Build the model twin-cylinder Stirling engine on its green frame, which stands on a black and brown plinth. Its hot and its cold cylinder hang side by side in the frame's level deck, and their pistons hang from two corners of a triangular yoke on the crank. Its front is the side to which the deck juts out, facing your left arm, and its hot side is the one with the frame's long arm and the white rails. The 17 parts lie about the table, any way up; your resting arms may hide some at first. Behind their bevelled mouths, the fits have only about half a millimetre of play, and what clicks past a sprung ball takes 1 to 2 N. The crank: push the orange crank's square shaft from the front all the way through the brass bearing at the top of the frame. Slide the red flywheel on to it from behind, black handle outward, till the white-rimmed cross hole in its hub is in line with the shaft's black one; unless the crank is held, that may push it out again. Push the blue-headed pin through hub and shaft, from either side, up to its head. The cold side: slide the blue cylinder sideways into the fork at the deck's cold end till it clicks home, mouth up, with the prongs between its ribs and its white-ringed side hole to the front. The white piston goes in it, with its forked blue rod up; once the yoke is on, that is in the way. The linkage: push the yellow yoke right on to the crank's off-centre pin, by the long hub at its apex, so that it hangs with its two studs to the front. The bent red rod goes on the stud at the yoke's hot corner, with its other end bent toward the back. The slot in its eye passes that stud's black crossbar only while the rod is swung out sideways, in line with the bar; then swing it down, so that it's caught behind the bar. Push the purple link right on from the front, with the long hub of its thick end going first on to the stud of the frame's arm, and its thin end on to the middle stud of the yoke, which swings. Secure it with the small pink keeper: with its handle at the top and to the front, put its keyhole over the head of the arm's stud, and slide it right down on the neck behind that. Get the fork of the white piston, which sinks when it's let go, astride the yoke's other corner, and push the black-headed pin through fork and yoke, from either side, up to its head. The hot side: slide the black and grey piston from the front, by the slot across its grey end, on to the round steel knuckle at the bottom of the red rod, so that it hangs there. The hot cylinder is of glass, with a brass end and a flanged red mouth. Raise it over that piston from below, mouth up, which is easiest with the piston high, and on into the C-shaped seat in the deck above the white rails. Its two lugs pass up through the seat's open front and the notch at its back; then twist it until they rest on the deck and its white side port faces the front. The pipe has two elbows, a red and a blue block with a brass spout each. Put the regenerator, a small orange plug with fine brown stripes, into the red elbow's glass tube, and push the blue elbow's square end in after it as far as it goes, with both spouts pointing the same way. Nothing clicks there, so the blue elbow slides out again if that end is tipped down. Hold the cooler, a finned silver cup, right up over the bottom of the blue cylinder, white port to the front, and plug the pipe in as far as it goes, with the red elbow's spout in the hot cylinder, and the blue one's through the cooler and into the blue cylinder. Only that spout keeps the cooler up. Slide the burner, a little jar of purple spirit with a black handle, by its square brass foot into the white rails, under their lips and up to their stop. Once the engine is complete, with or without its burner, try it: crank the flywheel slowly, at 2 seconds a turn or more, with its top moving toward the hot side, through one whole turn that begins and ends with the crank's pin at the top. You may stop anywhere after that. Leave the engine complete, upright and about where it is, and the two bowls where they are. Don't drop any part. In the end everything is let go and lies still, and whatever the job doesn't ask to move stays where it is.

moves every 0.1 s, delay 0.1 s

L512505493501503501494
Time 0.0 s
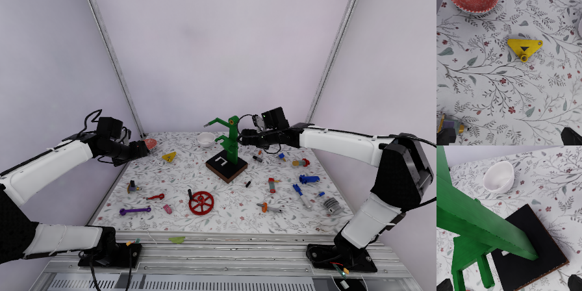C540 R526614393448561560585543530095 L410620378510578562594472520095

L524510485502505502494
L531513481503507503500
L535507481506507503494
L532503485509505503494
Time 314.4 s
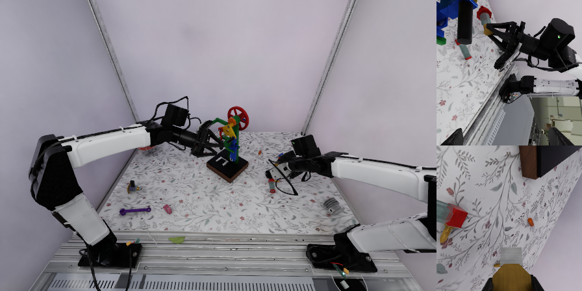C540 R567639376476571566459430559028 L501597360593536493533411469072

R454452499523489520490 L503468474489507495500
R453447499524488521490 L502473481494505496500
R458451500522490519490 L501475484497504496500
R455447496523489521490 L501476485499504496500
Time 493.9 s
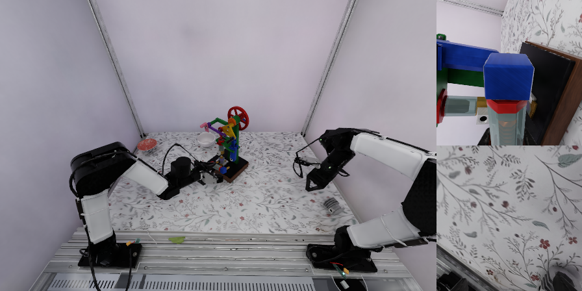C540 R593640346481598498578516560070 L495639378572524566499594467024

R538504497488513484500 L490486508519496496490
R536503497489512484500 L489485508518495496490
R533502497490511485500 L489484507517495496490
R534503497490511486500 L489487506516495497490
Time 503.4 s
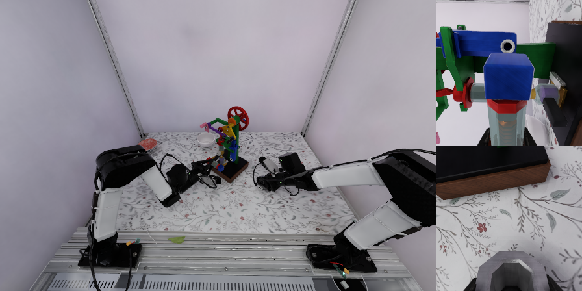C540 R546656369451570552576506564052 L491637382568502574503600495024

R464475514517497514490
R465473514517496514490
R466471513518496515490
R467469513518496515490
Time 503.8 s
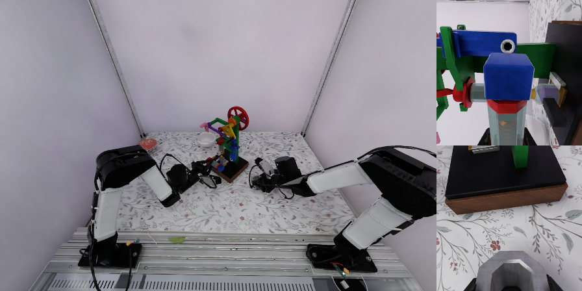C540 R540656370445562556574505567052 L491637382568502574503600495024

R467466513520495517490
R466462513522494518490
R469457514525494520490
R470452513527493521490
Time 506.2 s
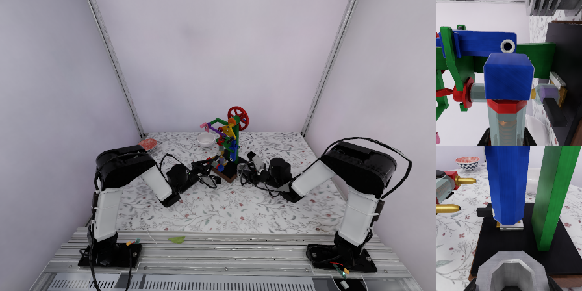C540 R524644378429527565567498574052 L491637382568502574503600495024

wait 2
R501502500
R501502500
hold
R501502500
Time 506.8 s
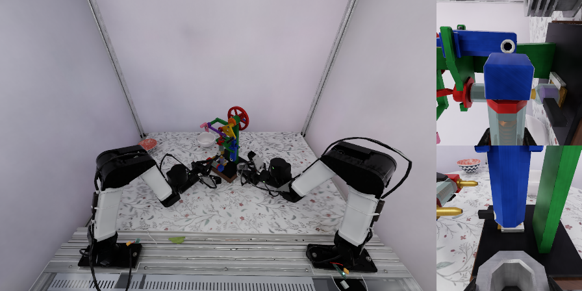C540 R523644378429526565567499574052 L491637382568502574503600495024

hold
R501502500
hold
R498501503
R494501506500500500490
R491501508
R489500510
R489500510501500500490
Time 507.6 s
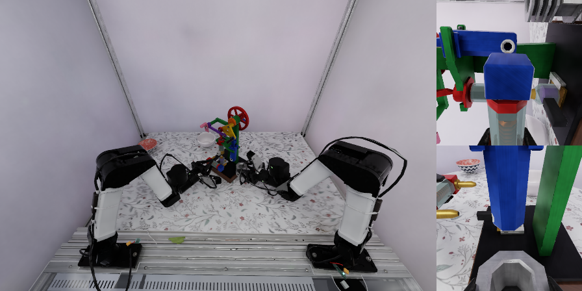C540 R522644380429526565567499574052 L491637382568502574503600495024

R489500510
R490502510
R490502510
R490501510500501500490
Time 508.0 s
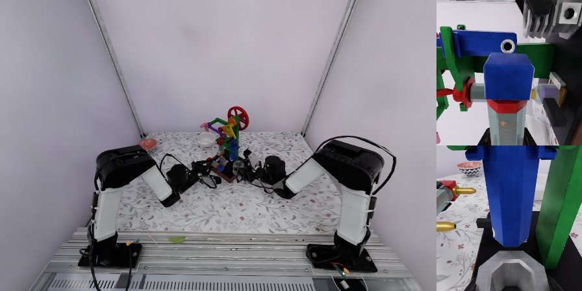C540 R519644382428525565566499575052 L491637382568502574503600495024

R490503510
R493504507
R494504507
R495503507
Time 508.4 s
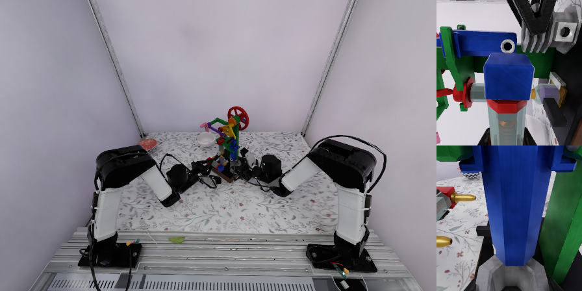C540 R515644384427523564566499575052 L491637382568502574503600495024

R495503508
R494505508499502499490
R494506508
R494506508
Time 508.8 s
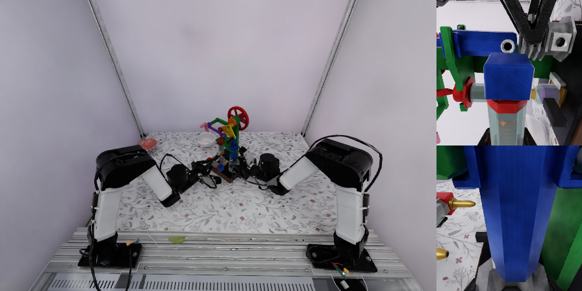C540 R513643386427522564566499575052 L491637382568502574503600495024

R497504506
R499502505
R501503503
R501504503
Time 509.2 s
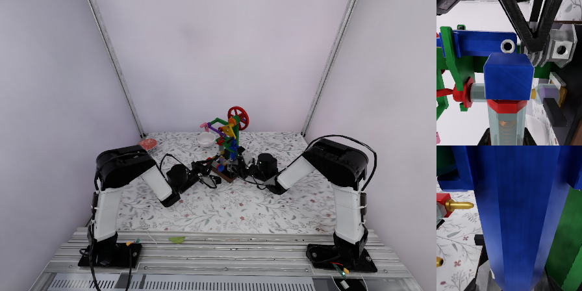C540 R512644387427522564566499575052 L491637382568502574503600495024

R501503503
R501503503
R501503503
R500502502
R500502501
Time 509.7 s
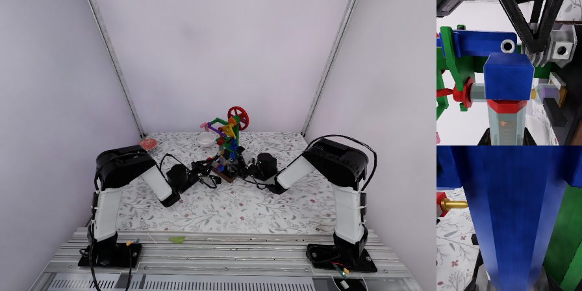C540 R512644388428523565567499575052 L491637382568502574503600495024

hold
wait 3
R500496500
R501492500
R501489500
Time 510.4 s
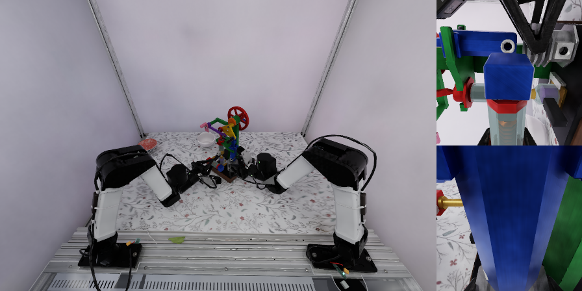C540 R512645388428525565567499574052 L491637382568502574503600495024

R500484500
R500479501
R500475501503499502490
R500472501504500503490
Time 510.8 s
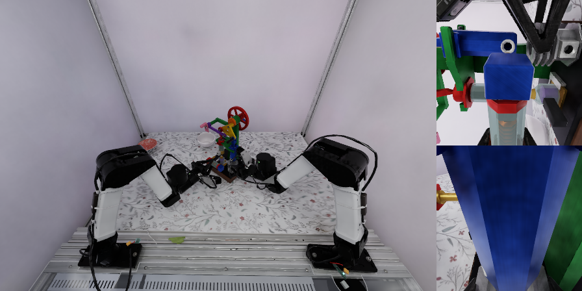C540 R513646388429527565567499574052 L491637382568502574503600495024

R499471501505499504490
R498470501506499505490
R499469502507499506490
R499468502507499506490
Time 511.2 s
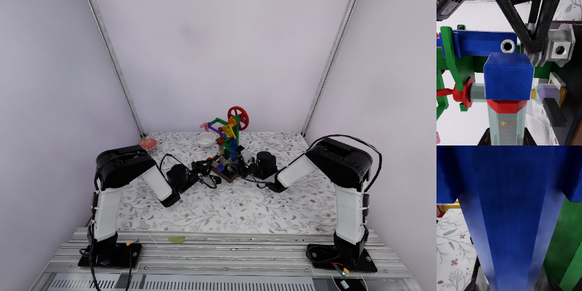C540 R512644388429526565567499574052 L491637382568502574503600495024

R499465501508499507490
R499461501508499507490
R498459501508499507490
R499458501508500507490
R499460501507500506490
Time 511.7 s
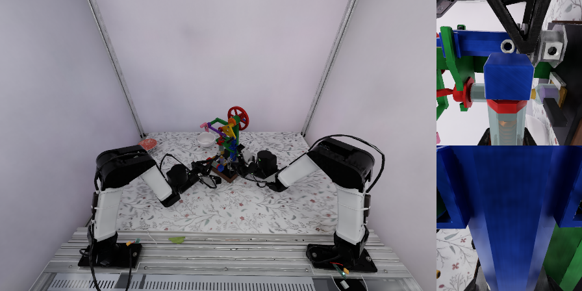C540 R512641388428524565567499574052 L491637382568502574503600495024

R500462501506500505490
R500464501505499504490
R500466500504500503490
R500467500503500503490
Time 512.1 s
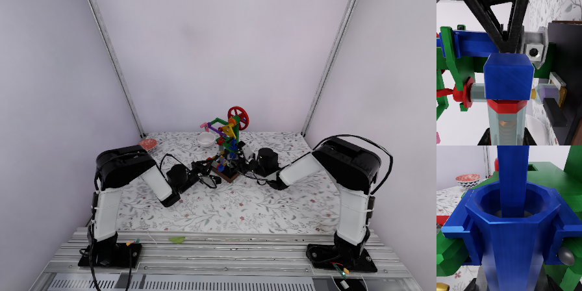C540 R512636388428522566567499574052 L491637382568502574503600495024

R499466500502499501490
R500466500501499500490
R500470500
R500472500503499502490
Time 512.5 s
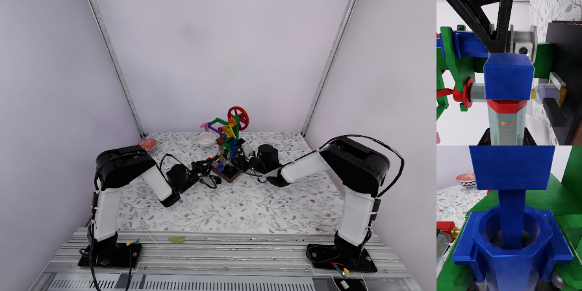C540 R512634388428525565567499574052 L491637382568502574503600495024

R499473500505499503490
R499472501506499504490
R499472501506499504490
R499472501506499504490
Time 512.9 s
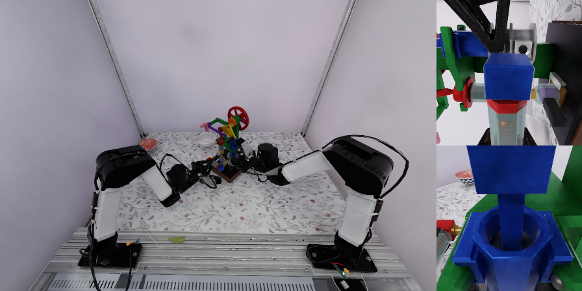C540 R512634388429527565567500574052 L491637382568502574503600495024

R498473501506499504490
R498476501506500504490
R499486501504500502490
R499490501503500502490
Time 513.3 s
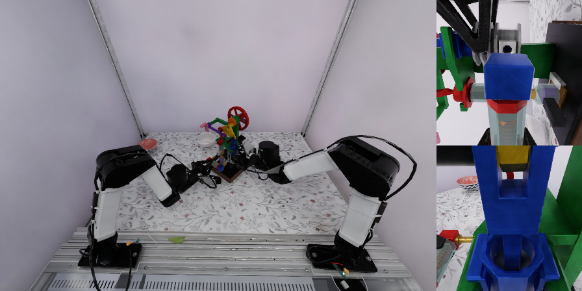C540 R512629388428525565567499574052 L491637382568502574503600495024

R499490501503500502490
R499490501503500502490
R499491501503500502490
R499491501503500502490
R499491501503500502490
R499491501503500502490
R499491501503500502490
R499491501503500502490
R499491501503500502490
R500491501503500502490
R499492501503500502490
R499492501503500502490
R499492501502500502490
R500492501502500502490 L502500502
R499492501502500502490 L504501504501500501490
R499492501502500502490 L505500507
R499492501502500502490 L507500509502499502490
R500492501502500502490 L509500510502499503490
R499492501502500502490 L510503511502499504490
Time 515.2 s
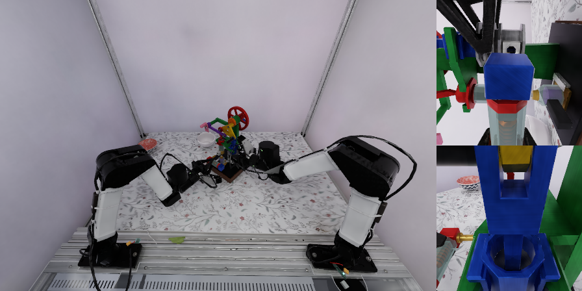C540 R512629388428525565567499574052 L492635383568500574503600497024

R499492501502500502490 L507508509500499504490
R499492501502500502490 L505511507499499504490
R499492501502500502490 L504514505498499504490
R499492501502500502490 L504515505498499504490
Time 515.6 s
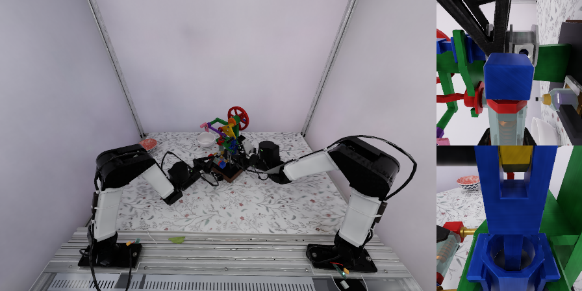C540 R512629388428525565567499574052 L493633384568498574504600499024

R499492501502500502490 L503515505498499504490
R499492501502500502490 L503515504498499504490
R499492501503500502490 L501514502498500504490
R499492501503500502490 L501509501
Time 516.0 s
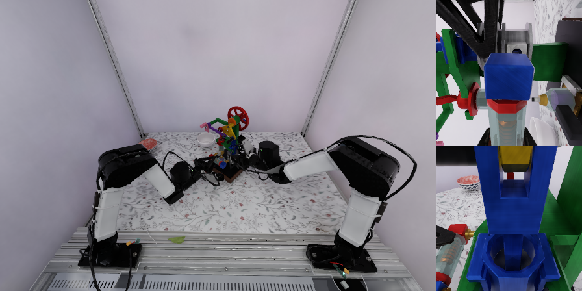C540 R512629388428525565567499574052 L494635385567500574501600498024

R500493501503500502490 L500502501
R500492501503500502490 L501498500
R499492501503500502490 L501498500
R499492501502500502490
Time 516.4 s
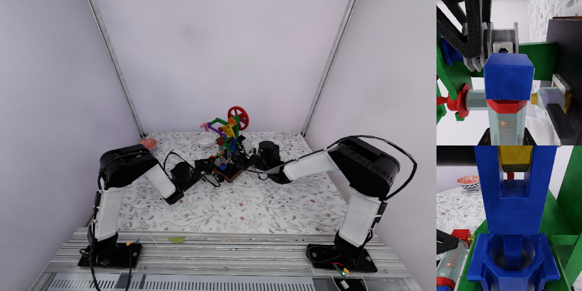C540 R512629388428525565567499574052 L494637385567503574499600497024

R499492501502500502490
R499493501502500502490 L501499501
R499493501503500502490 L501500502
R499492501503500502490 L502499502
R499492502503500502490 L502499503
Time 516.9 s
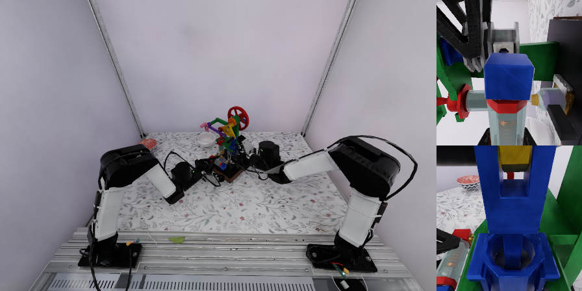C540 R512629388428525565567499574052 L494637385567502574499600498024

R499493501503500502490 L502498503
R499492501503500502490 L502499503
R499492501503500502490 L502500503
R499492502503500502490 L502502503
